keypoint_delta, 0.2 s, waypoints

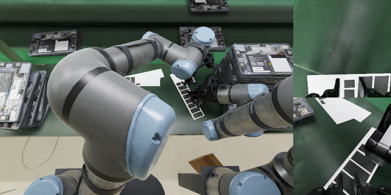R 223 736 348, -58 74 34, 50 0 86, 20. L 206 739 431, 0 100 0, 36 0 -93, 32. Camera 761, 1 91 41, 100 -1 0

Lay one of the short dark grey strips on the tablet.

R497508502510501517490501484 L499508499499500504502500496
